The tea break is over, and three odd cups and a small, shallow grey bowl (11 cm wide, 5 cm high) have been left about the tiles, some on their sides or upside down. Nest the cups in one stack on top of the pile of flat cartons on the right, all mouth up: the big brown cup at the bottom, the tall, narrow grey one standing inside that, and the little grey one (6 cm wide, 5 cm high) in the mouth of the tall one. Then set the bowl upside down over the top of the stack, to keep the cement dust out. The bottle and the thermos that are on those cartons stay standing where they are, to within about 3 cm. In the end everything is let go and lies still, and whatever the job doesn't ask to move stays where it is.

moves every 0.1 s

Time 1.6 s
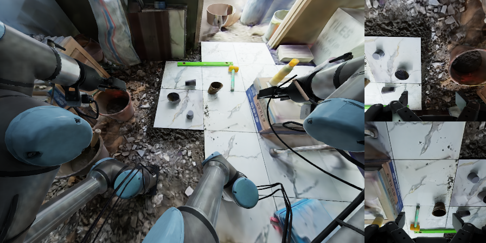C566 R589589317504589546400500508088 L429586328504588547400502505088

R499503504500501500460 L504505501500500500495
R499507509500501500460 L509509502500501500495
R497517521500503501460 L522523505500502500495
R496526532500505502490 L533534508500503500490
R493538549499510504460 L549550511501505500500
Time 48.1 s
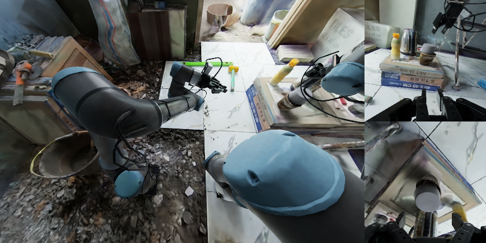C566 R658594338544586525436510576086 L565619354593535486493481402023

hold
hold
hold
hold
hold
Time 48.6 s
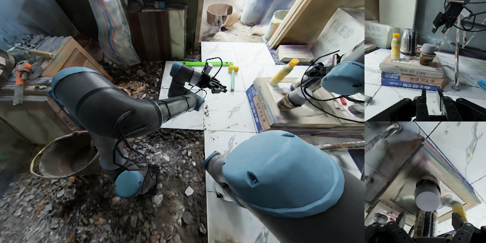C566 R658594338544586525436510576086 L565619354593535486493481402023

hold
hold
hold
hold
hold
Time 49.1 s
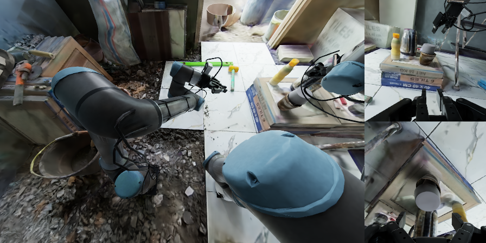C566 R658594338544586525436510576086 L565619354593535486493481402023

hold
hold
hold
hold
hold
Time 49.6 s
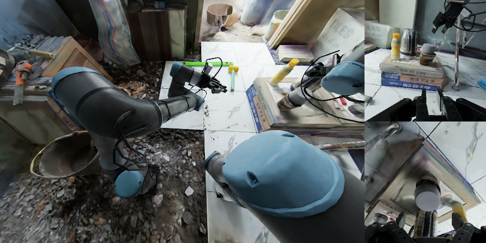C566 R658593338544586525436510576086 L565619354593535486493481402023

done
